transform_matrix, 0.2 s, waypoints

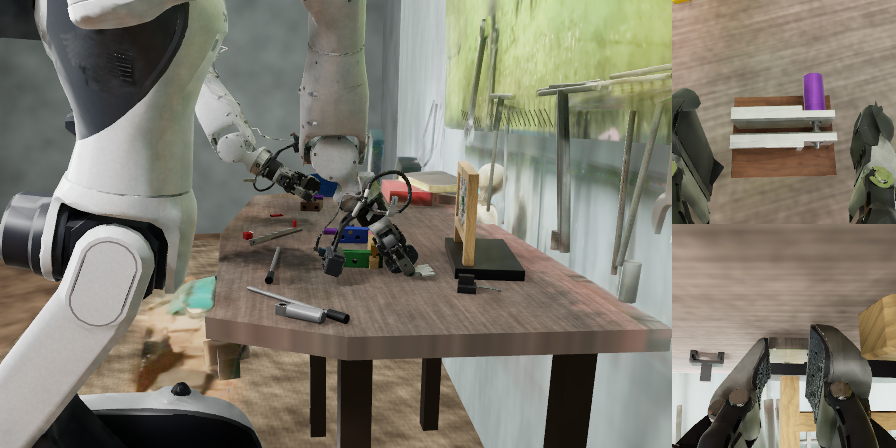R 445 -123 15, 54 -1 -84, 0 100 -1, 23. L 316 458 41, 84 -22 -49, -25 -97 0, 83. Camera 214 -1083 336, 10 97 -24, 99 -11 0
right matrix: -0.843 -0.001 0.537 0.445 -0.007 1.000 -0.009 -0.123 -0.537 -0.011 -0.843 0.015; gripper: 0.023
left matrix: 0.479 -0.250 0.842 0.316 -0.124 -0.968 -0.217 0.458 0.869 -0.001 -0.494 0.041; gripper: 0.083

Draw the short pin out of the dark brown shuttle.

right gripper: 0.000
left matrix: 0.479 -0.240 0.845 0.314 -0.121 -0.971 -0.207 0.458 0.869 -0.004 -0.494 0.032; gripper: 0.078
